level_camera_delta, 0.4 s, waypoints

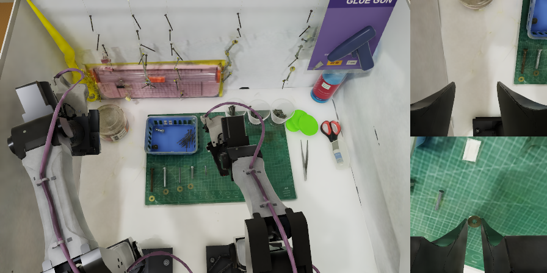R 62 881 289, -22 90 37, 89 3 45, 16. L -281 712 282, -1 89 46, 100 -1 4, 51. Camera 920, 1 92 40, 100 -1 0

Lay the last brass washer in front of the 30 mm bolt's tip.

R449499463504511498485 L500500500500500500500
